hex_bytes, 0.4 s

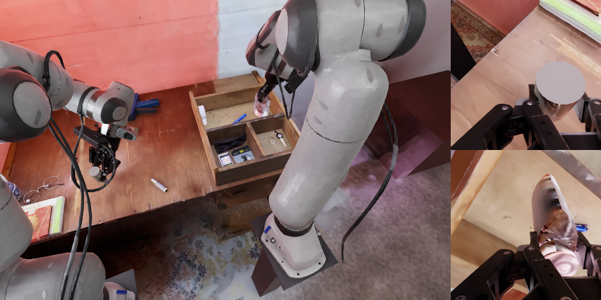R 161 691 824, -21 96 16, -61 0 -79, 39. L -466 761 473, -37 73 -58, -84 1 54, 37. Camera 857, 0 79 61, 100 0 0

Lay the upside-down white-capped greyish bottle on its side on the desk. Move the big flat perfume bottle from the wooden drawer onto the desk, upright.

63E9644A87E581577DFFF72BC157997DD1D88ABFF4
